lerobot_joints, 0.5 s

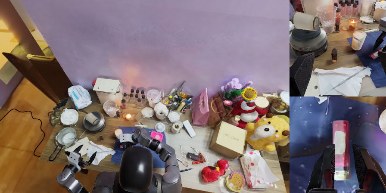R joints -62 -8 54 15 3 47 58, 240 99 21, -12 54 -83, 98 18 -2, 21. L joints 16 18 74 -38 -19 45 -84, 162 280 162, 89 -36 -28, -37 -93 3, 82. Camera -81 -23 1080, 54 2 -84, 6 -100 1
{"right_j1.pos": -62.4, "right_j2.pos": -8.4, "right_j3.pos": 54.0, "right_j4.pos": 15.0, "right_j5.pos": 2.7, "right_j6.pos": 47.5, "right_j7.pos": 57.9, "right_grip.pos": 26, "left_j1.pos": 16.4, "left_j2.pos": 18.2, "left_j3.pos": 74.1, "left_j4.pos": -37.9, "left_j5.pos": -19.5, "left_j6.pos": 44.9, "left_j7.pos": -84.3, "left_grip.pos": 100}

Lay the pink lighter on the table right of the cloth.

{"right_j1.pos": -67.3, "right_j2.pos": -9.6, "right_j3.pos": 51.6, "right_j4.pos": 8.3, "right_j5.pos": 4.2, "right_j6.pos": 54.8, "right_j7.pos": 61.3, "right_grip.pos": 0, "left_j1.pos": 16.4, "left_j2.pos": 18.2, "left_j3.pos": 74.1, "left_j4.pos": -37.9, "left_j5.pos": -19.5, "left_j6.pos": 44.9, "left_j7.pos": -84.3, "left_grip.pos": 100}
